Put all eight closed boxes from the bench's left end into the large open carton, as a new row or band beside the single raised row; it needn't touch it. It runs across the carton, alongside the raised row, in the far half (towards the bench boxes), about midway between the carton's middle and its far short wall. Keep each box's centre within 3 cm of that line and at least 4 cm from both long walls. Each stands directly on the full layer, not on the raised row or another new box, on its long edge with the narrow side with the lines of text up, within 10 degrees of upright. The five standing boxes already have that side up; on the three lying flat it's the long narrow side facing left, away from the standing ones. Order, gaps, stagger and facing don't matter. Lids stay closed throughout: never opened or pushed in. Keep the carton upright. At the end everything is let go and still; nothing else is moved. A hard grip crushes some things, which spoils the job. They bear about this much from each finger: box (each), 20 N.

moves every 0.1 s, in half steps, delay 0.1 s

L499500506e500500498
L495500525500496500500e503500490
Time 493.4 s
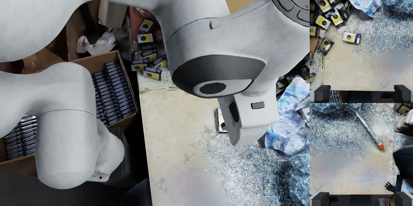C566 R550616209496600499514499401079e439526196 L538613301498600501516501401078e425527282

L491500552500490500500e505500479
L484500575500488500500e508500471
L476500590500486500500e511500464
L464498604500482500500e517500459
L451498614500480498500e522500455
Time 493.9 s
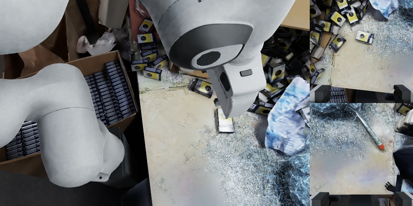C566 R550616209496600499514499401079e439526196 L532613321498600500529501404078e427527275

L438498618500478498500e528500454
L423500616500476498500e534500453
L411500611500476500500e538500456
L401500603500476500500e543500460
L396500591500478500500e546500465
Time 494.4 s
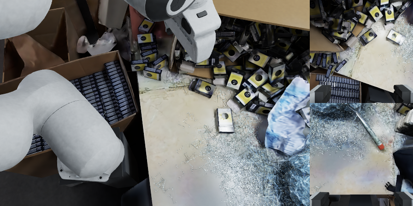C566 R550616209496600499514499401079e439526196 L510612351499600500551500414078e436527264

L392500578500480500500e548500469
L394500565500480498500e547500475
L398498553500480498500e544500482
L410498539500484500500e539500487
L427500526500488500500e531500492
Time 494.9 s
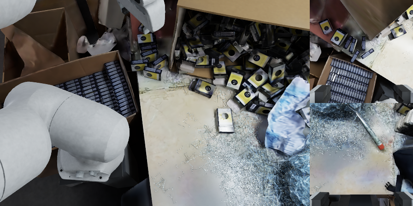C566 R550616209496600499514499401079e439526196 L482612367500600500566500425078e446527257

L448500515500492500500e523500495
L469500508500494500500e514500498
L490500503e506500499
hold
hold
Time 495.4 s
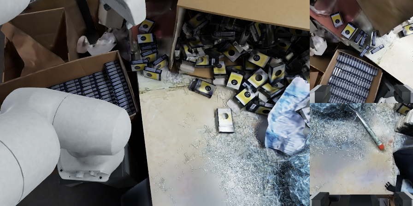C566 R550616209496600499514499401079e439526196 L475612369500600500570500428078e450526259

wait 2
L507530505500512500460
L509560509500524500460
L514596512500534500467
L512604514500540498489
L514606514500540498507
L514604514500538500500
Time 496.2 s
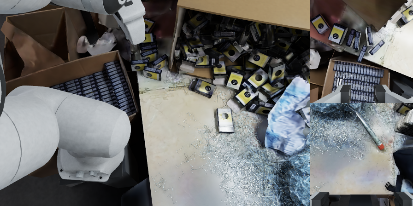C566 R550616209496600499514499401079e439526196 L478635371500600499543499410028e453522275

L514604514500540500500
L514604516500540500500
L510588515502532500500
L510570513504526499500
L505530507502514500500
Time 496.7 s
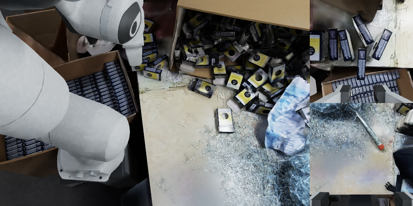C566 R550616209496600499514499401079e439526196 L482659374499600500512500401028e460521301

L500508502
L500494502
hold
hold
hold
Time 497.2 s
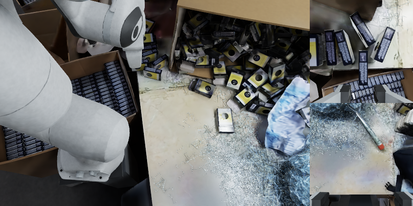C566 R550616209496600499514499401079e439526196 L482660375500600500510500401028e462522307

L498520498
L498540498
L500558498
L502560500
L502546502
L503534504
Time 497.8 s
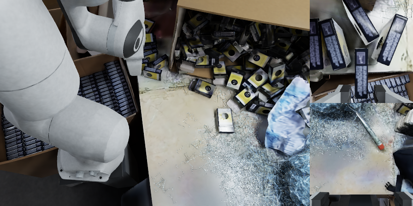C566 R550616209496600499514499401079e439526196 L482673374499600500510500401028e466525317

L503520504
L500516502
L500508502500500498488
L500502502500500498488
L502498502500500498495
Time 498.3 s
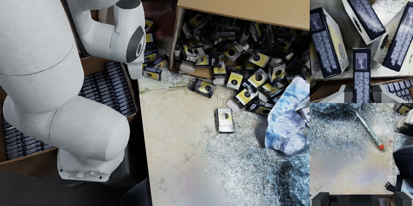C566 R550616209496600499514499401079e439526196 L482676374500600500510500401018e469528323

hold
hold
hold
hold
hold
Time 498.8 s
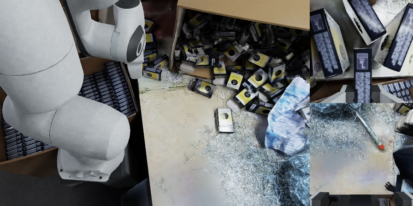C566 R550616209496600499514499401079e439526196 L482676374500600499510499401018e468527322

hold
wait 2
L500472502
L500442502
L498412498
L497408494501500504500
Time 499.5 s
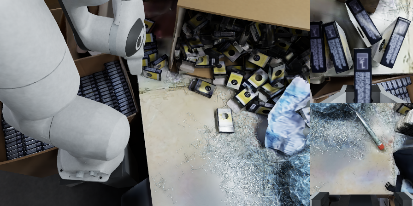C566 R550616209496600499514499401079e439526196 L482666375501600500510500401018e464524313

L463434493499494504500
L430458492499488504500
L394496491498484502500
L387514489501482504500
L387532487499482504500
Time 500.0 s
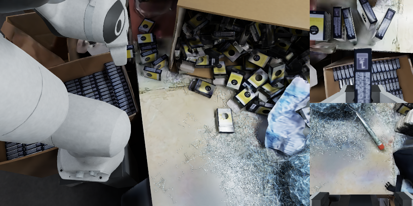C566 R550616209496600499514499401079e439526196 L463657373498600498523499403018e456520299

L389538487499482504500
L409558482498486502500
L425576480500490502500
L454598476
L470604476
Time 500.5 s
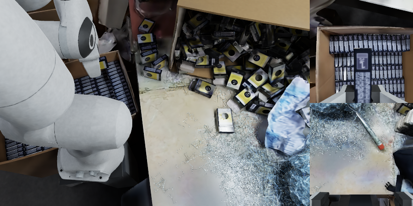C566 R550616209496600499514499401079e439526196 L440673367496600496534498406018e451526316

L485606476504500497500
L485606476505500495500
L485588480505500495500
L490570485505500495500
L502532498
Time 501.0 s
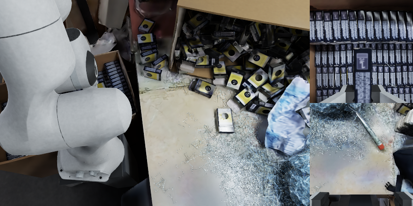C566 R550616209496600499514499401079e439526196 L437698360499600499534499406018e443542343

L500508500
L500496502
hold
hold
hold
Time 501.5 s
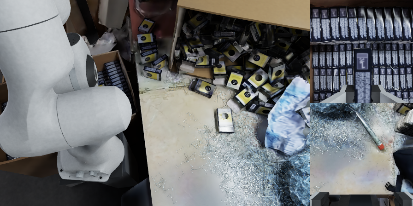C566 R550616209496600499514499401079e439526196 L437699360500600500534500406018e441546346

hold
hold
hold
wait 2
L499514496
L499530494
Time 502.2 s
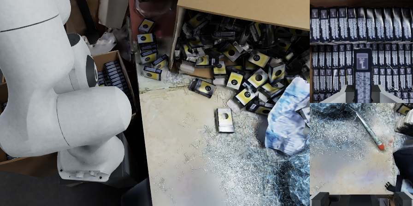C566 R550616209496600499514499401079e439526196 L437699360500600500534500406018e440548348

L499552496
L498564502
L499558504
L499548504
L499530504
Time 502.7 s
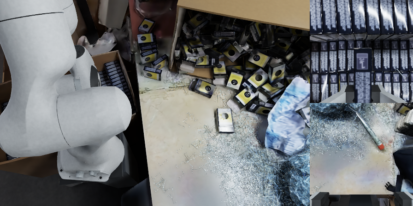C566 R550616209496600499514499401079e439526196 L437713359500600500534500406018e438561357

L498522502
L500510502500500500509
L500502502500500500509
L500498502500500500507
hold
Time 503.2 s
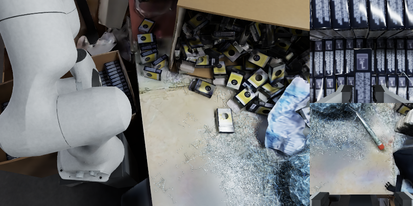C566 R550616209496600499514499401079e439526196 L437716359500600500534500406025e438565359

hold
hold
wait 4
L500474500
L500446500
L502414502498500500536
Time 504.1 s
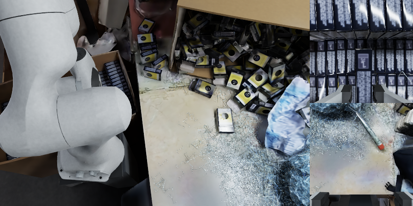C566 R550616209496600499514499401079e439526196 L437711360500600500534500406025e440558354

L503406504496500503536
L510398517497504505521
L516392528499506504500
L521388533498508502500
L517388532498508500500
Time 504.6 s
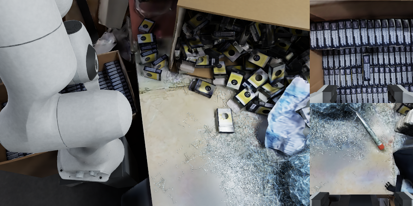C566 R550616209496600499514499401079e439526196 L440683366498600499530500405062e449533332

L539406537500508500500
L564422540500508500500
L594454539500506500500
L603472542500504498500
L611484541500504498500
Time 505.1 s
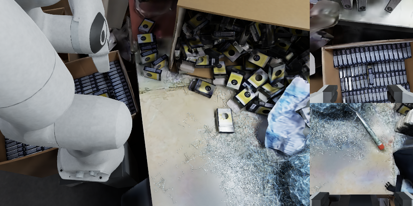C566 R550616209496600499514499401079e439526196 L458665376498600500524500403062e457522310

L611484541500504498500
L607484542500504498500
L605484540
L585490531500502498500
L564492525
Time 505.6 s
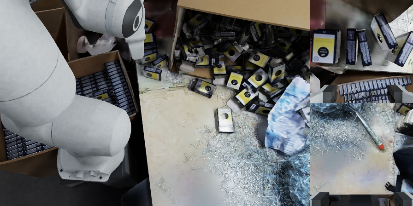C566 R550616209496600499514499401079e439526196 L486660385499600500520500402062e463523312

L526498513
L507500505
hold
hold
hold
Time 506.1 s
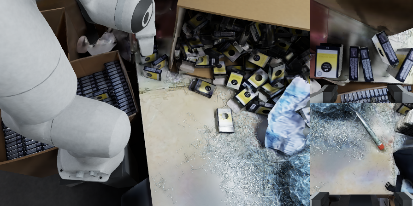C566 R550616209496600499514499401079e439526196 L489660387500600500520500402062e465525315

hold
L500520502
L500540502
L500558502
L501560504
L501544504
L501532504
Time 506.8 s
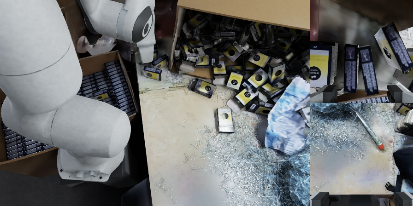C566 R550616209496600499514499401079e439526196 L489672387500600500520500402062e468528324

L500518502
L500516502
L500510502500500500471
L502504502500500500471
L500500502500500500487
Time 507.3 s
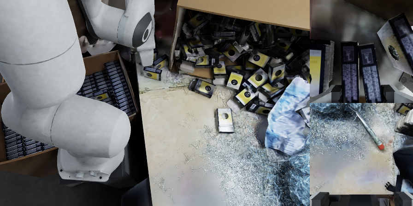C566 R550616209496600499514499401079e439526196 L489675387500600500520500402034e469531328

hold
hold
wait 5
L502472500
L500442500
L491412495
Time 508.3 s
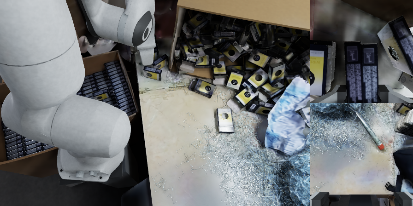C566 R550616209496600499514499401079e439526196 L490670388500600500520500402034e467529324

L480408489502500498500
L440452474504496497500
L402494461504492499500
L379524454502492502500
L385522459502494502500
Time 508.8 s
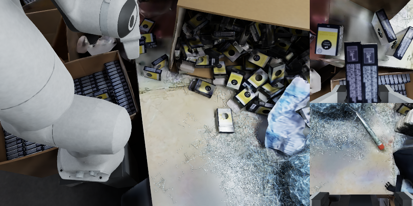C566 R550616209496600499514499401079e439526196 L471661381500600502525502403034e460522308

L393520460502494502500
L390524461503492504500
L396542462501494504500
L405558467498496502500
L422580475
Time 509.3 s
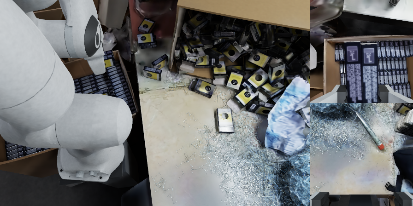C566 R550616209496600499514499401079e439526196 L443670370498600501531502405034e452525314

L432586479498498500500
L443594486
L448596491500500498500
L458582492501502496500
L469566492501502494500
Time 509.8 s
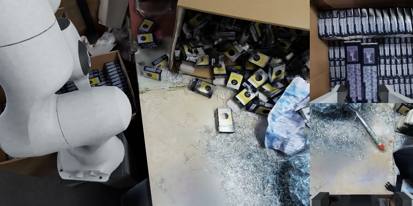C566 R550616209496600499514499401079e439526196 L427694365499600499531500405034e441538338

L486528500
L498506502
L504494501
L504496497
hold
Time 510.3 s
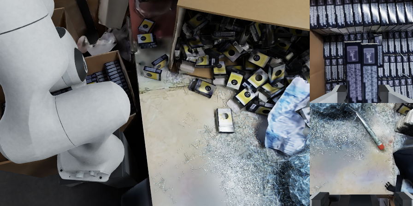C566 R550616209496600499514499401079e439526196 L426698365501600500531500405034e434545343

hold
hold
L498514500
L498530500500498502500
L498554500
L500566502
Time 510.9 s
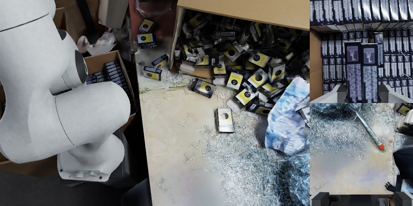C566 R550616209496600499514499401079e439526196 L426703365500600500532500405034e433549346

L501560504
L498548502
L500532502
L500524502
L500512502500500500510
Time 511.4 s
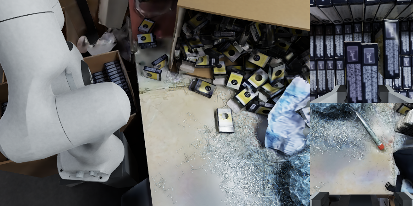C566 R550616209496600499514499401079e439526196 L426714365500600500532500405034e430561354

L500504500500500500510
L502500500500500500507
hold
hold
hold
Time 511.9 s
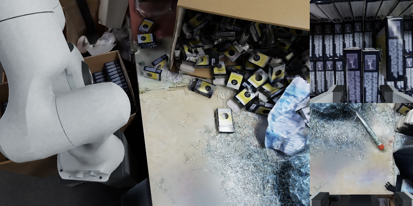C566 R550616209496600499514499401079e439526196 L426715365500600500532500405043e430562355

hold
hold
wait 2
L485504494
L468510488
L457514484
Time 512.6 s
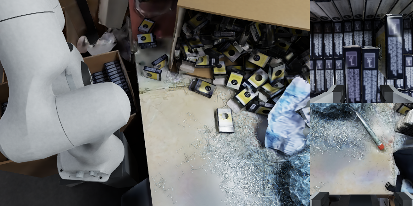C566 R550616209496600499514499401079e439526196 L423715364500600500532500405043e429563355

L458516486
L479510495500502500466
L496504501500502500466
L505502503500500500480
hold
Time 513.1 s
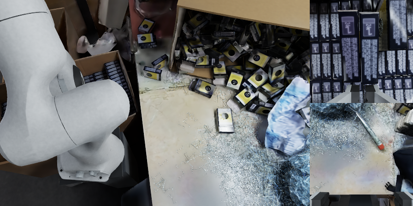C566 R550616209496600499514499401079e439526196 L418717362500600500531500405004e424565354

L498502500500500500505
hold
hold
hold
L513500504
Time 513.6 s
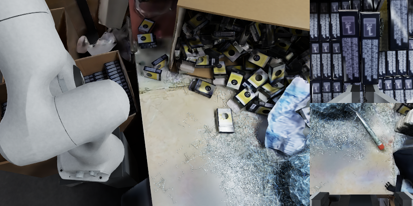C566 R550616209496600499514499401079e439526196 L418717362500600500531500405006e425565354

L523500509
L532500510
L532500510
L530500510
L528500510
